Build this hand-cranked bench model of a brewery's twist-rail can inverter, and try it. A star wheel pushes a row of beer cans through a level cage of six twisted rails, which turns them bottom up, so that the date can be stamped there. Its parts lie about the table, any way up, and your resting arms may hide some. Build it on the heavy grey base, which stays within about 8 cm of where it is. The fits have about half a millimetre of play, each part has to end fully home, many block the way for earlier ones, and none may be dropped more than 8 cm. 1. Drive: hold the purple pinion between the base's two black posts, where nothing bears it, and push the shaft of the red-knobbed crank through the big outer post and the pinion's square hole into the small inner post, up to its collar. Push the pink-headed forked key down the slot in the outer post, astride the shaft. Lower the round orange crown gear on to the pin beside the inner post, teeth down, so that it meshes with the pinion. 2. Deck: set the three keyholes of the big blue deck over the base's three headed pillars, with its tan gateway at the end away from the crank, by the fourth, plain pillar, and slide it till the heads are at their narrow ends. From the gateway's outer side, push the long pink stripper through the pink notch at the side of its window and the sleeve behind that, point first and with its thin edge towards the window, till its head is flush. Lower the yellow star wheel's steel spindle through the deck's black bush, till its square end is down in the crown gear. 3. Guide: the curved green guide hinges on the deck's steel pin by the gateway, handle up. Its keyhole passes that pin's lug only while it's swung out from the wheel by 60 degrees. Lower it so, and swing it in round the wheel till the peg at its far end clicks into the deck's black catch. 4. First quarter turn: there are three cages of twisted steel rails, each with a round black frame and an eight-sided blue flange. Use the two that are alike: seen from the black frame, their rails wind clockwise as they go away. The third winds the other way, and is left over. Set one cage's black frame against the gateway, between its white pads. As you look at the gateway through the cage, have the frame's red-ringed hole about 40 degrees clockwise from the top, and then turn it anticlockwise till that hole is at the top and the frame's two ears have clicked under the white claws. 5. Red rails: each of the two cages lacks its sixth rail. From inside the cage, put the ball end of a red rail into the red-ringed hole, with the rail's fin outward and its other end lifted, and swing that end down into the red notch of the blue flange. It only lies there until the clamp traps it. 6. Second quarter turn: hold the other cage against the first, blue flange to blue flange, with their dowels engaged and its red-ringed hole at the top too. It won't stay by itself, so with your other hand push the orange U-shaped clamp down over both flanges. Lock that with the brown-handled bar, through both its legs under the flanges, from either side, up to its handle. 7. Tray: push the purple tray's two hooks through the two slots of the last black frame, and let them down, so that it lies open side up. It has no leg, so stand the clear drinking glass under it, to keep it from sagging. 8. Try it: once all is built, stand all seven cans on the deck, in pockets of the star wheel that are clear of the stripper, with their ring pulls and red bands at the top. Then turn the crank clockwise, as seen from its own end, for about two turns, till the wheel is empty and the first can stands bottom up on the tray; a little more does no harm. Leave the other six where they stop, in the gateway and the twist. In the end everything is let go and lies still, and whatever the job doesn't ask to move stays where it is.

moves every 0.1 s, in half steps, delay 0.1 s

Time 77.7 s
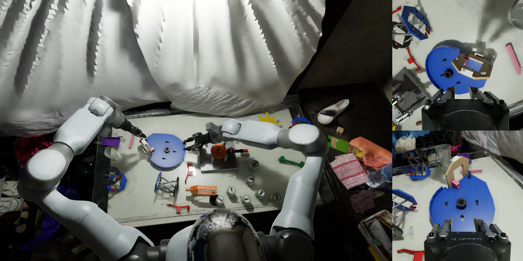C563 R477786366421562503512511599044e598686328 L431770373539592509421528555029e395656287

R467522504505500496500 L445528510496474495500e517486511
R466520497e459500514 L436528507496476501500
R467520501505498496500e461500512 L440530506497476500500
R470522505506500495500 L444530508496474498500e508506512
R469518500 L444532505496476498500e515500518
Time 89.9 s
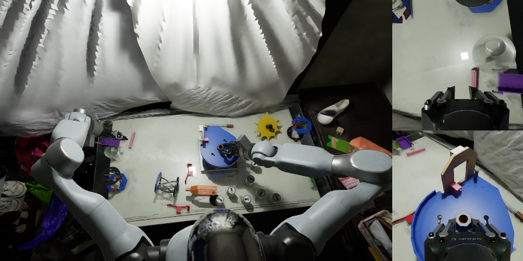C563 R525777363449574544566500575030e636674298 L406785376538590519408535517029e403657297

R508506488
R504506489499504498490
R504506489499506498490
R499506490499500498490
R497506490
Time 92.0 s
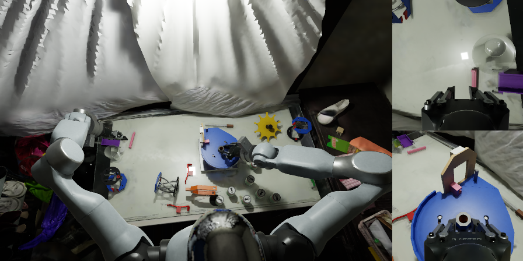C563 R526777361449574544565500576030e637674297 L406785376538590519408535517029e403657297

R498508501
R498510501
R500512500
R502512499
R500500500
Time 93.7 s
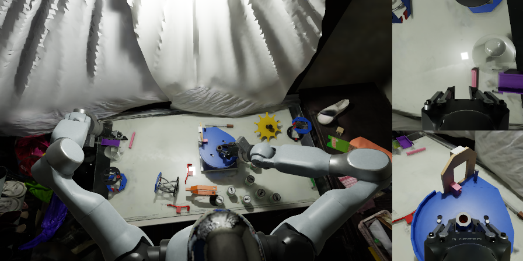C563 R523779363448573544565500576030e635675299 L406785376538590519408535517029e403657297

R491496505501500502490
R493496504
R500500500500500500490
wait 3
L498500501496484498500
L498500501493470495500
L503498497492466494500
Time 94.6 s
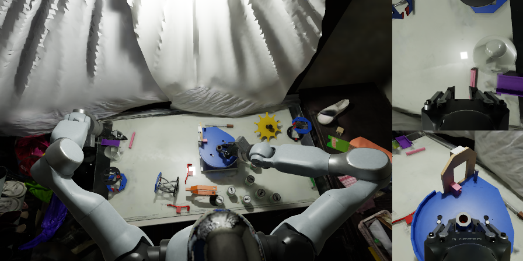C563 R523779363448573544565500576030e635675300 L405785376537590521407536508029e403656296

L505498496492464494500e515480503
L505498496492464494500e523478509
L499502493490466495500
L500502494492466494500
L502502496492466494500
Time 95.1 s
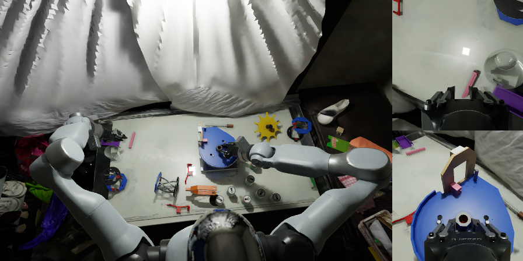C563 R523779363448573544565500576030e635675300 L406785377534590528414542472029e406652296

L502500496490466495500e519482504
L502500496490466495500e521482506
L500500494492466496500
L499502493492464494500
L502502496492464494500
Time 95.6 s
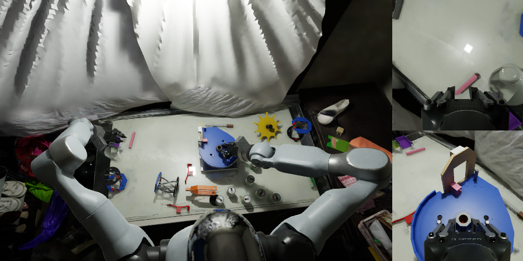C563 R523779363448573544565500576030e635675300 L406784377530590532429543445029e408649296

L499502496490466495500
L502500496492466496500e489492483
L499500498493464495500e477494475
L507498499494464492500
L506498500492466494500
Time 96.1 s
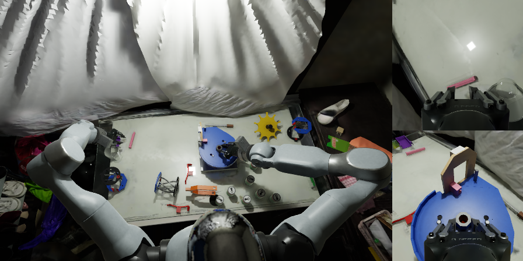C563 R523779363448573544565500576030e635675300 L405785377523591534457541419029e407647294

L504498499492466494500e488496486
L502500499493464495500e482498481
L506498500494464492500
L507498499494466492500
L503498500493466495500
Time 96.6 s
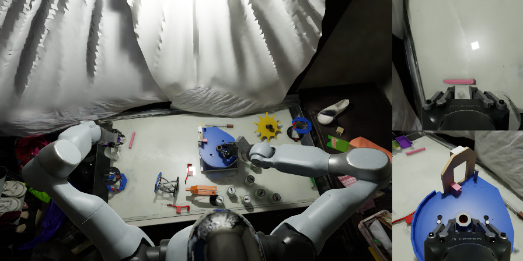C563 R523779363448573544565500576030e635675300 L405785377516592535489537408029e406646292

L503500497492464494500
L504498499492464494500
L503498500492466494500
L504498502495466494500e491502492
L503498503495464494500e488504492
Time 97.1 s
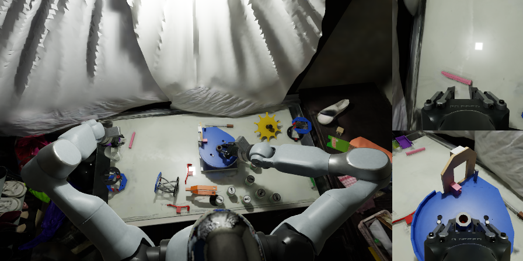C563 R523779363448573544565500576030e635675300 L404785377511594533519530407029e406645291

L504500499492464494500
L503498500492466494500
L503502500492466494500
L501502502493464495500
L500508500493464495500
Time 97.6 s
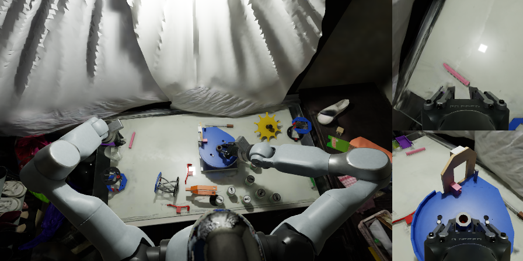C563 R523779363448573544565500576030e635675300 L404785376505596528555521419029e405647291

L501510502492466494500e488518502
L501516502492466494500e487522506
L500518506495464494500
L500524503493464495500
L497526500492464494500
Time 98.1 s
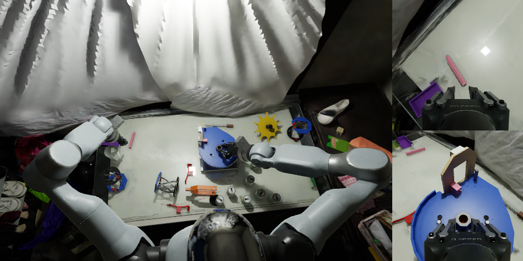C563 R523779363448573544565500576030e635675300 L404789376502597523577513438029e404650293

L498526501493464495500
L497524503493464495500e519512526
L501522502493468495500e527508529
L491518502494474500500
L492518499496478498500
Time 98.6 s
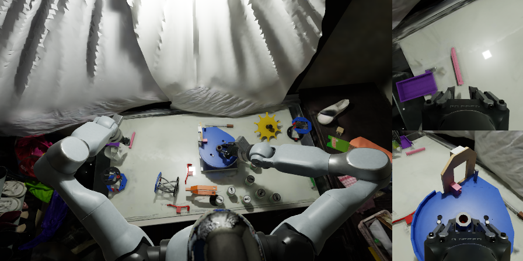C563 R523779363448573544565500576030e635675300 L404796376501598518593505465029e406654298

L498510501497488497500
L500506503497490497500e533494524
L500508503497484497500e542494528
L493512501496484501500
L492516496496482501500
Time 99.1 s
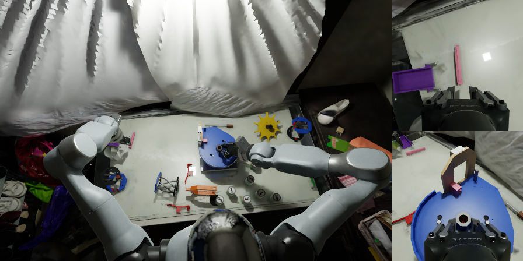C563 R523779363448573544565500576030e635675300 L404799376502599515598501479029e411655302

L497508500497490500500
Le522496513
L500498506e523494512
L496500501
L496500501
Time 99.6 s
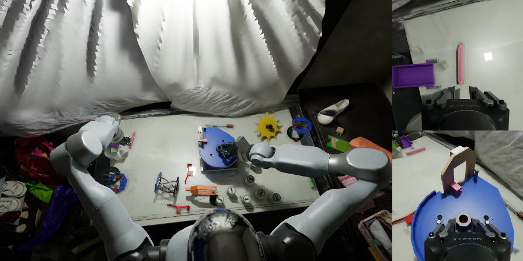C563 R523779363448573544565500576030e635675300 L404800376501599513599501485029e414656305

hold
hold
L500518503500498500500
L502532506
L504532505
L504522507e521512519
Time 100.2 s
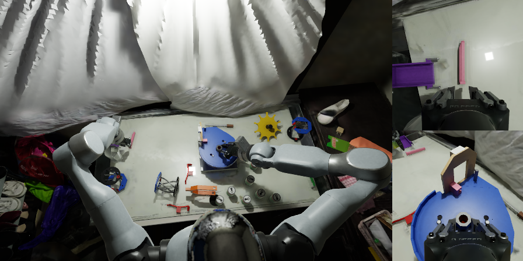C563 R523779363448573544565500576030e635675300 L404805376501599513599501486029e415659307

L501518510e527508519
L498518504
L496514501
L498512504503500500500
L500512506
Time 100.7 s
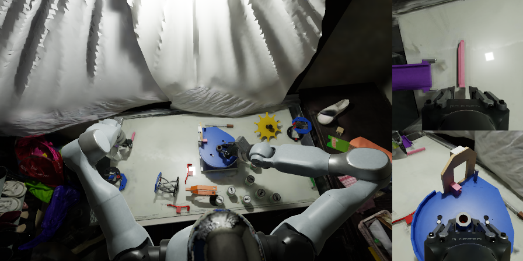C563 R523779363448573544565500576030e635675300 L404809377501599514599501485029e418662310

L501512502e523508515
L501512504e527508516
L497506503
L496502501
L498500501500500500471
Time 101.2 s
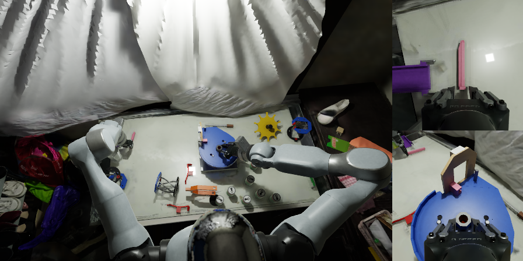C563 R523779363448573544565500576030e635675300 L404811377501599514599501486029e421663312

L500500500500500500471
L500500500498500501482
L500500500498500501487
L500500500500500500487
L499500498500498500487
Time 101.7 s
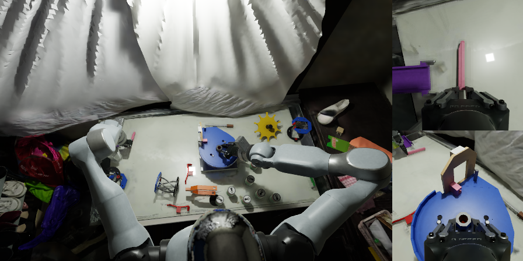C563 R523779363448573544565500576030e635675300 L404811378501599514599501485014e421663312

hold
hold
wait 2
L502474499500502500490
L504446499
L530446501501516502490
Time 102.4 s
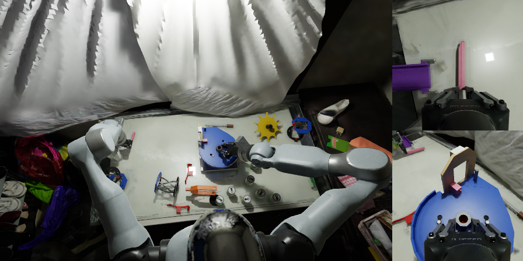C563 R523779363448573544565500576030e635675300 L404808377501599514599501486013e421661311

L557462496500530500490
L549484493499522498490
L546484495500522500490
L559482495500532500490
L548486498502524499490
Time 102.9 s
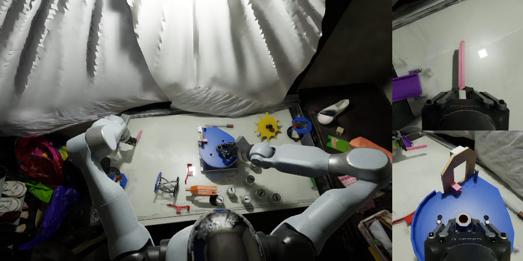C563 R523779363448573544565500576030e635675300 L417800376504599513593501462013e426653310

L546486498502522499490
L559482492500530500490
L548484498500522500490
L548484498500524500490
L557482494500532500490e502486493
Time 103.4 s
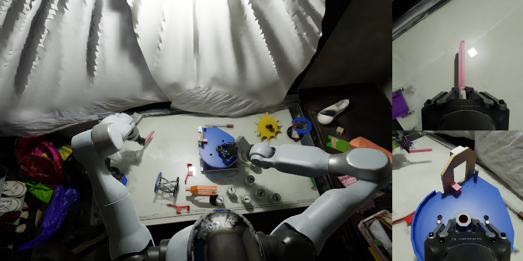C563 R523779363448573544565500576030e635675300 L427796376506599512584501446014e431648309

L547484500502522499490e491490489
L548484498500520497490
L557482494500530500490
L550484500502524499490
L547486497500524500490e489496493
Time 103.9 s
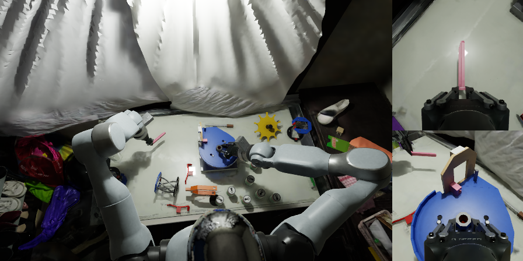C563 R523779363448573544565500576030e635675300 L442792375510599511568501427014e433645308

L557482494500532500490e486496493
L552482500500520497490
L547484500502522499490
L559482495500532500490
L548484498499522498490e489500496
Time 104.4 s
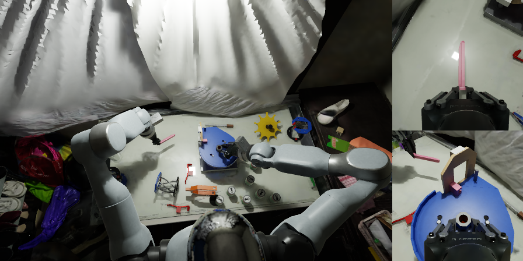C563 R523779363448573544565500576030e635675300 L452789373511599508551501414014e433644307

L547484500502522499490e479504497
L558480498502530499490
L553484497500522497490
L541486499500520500490e494504500
L540486498500524500490e490508501
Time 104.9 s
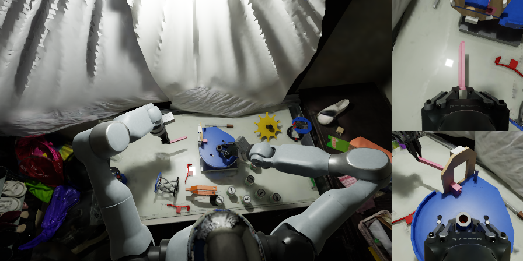C563 R523779363448573544565500576030e635675300 L465784372513599505530501405014e435643307

L552482500500522497490
L527490501502512499490
L521492503503510500490e490506501
L521492500501512502490e486510502
L529494497499512498490
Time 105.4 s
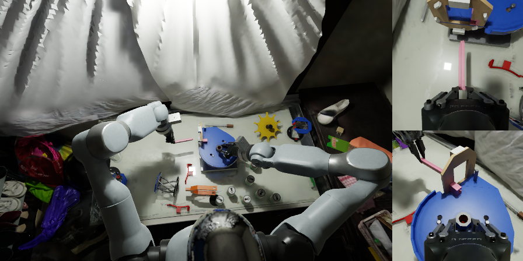C563 R523779363448573544565500576030e635675300 L472782372514599504518502402014e433644307

L521494500499510498490
L515494503500508500490
L515494503503508500490e487508500
L514496501502508499490e483512501
L516496497499506498490
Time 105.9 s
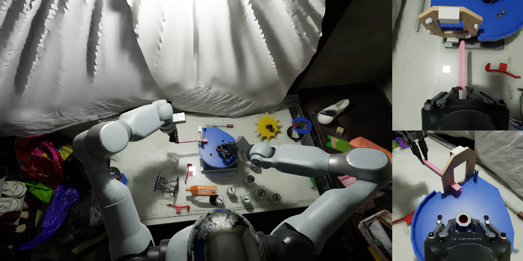C563 R523779363448573544565500576030e635675300 L477780371514599503510501401014e433645308

L513498500500506500490
L508496504
L503498503e493506501
Le492506499
hold
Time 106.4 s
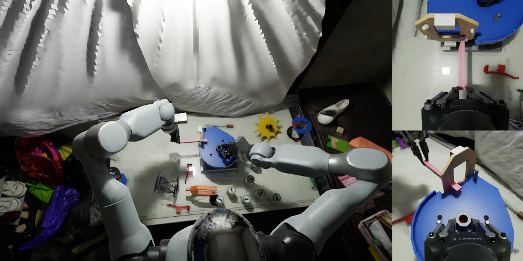C563 R523779363448573544565500576030e635675300 L479780371515599502507501400014e432646308

hold
hold
L506502500
L510502502
L514504501
L511502501499502498490
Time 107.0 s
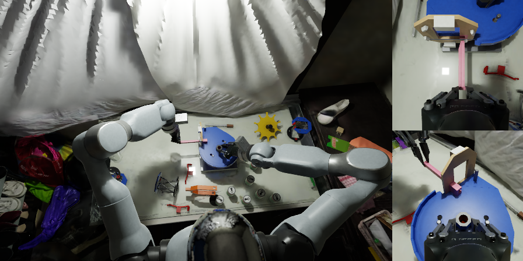C563 R523779363448573544565500576030e635675300 L480780371515599502507501400014e432647309

L506500500e491510502
Le489508499
hold
hold
hold
